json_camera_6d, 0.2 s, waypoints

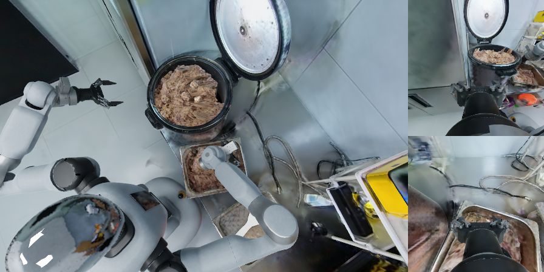R 161 84 1167, 43 0 90, 48 85 -23, 102. L -384 -198 1018, 76 -17 63, 42 87 -26, 102. Camera 1219, 0 -27 -96
{"right": {"position": [0.161, 0.084, 1.167], "rotation": [0.766, -0.532, -0.360, 0.480, 0.847, -0.230], "gripper": 0.102}, "left": {"position": [-0.384, -0.198, 1.018], "rotation": [0.505, -0.456, -0.733, 0.416, 0.872, -0.257], "gripper": 0.102}}

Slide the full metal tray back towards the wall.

{"right": {"position": [0.180, 0.070, 1.168], "rotation": [0.755, -0.539, -0.373, 0.488, 0.842, -0.230], "gripper": 0.102}, "left": {"position": [-0.384, -0.198, 1.018], "rotation": [0.505, -0.456, -0.733, 0.416, 0.872, -0.257], "gripper": 0.102}}
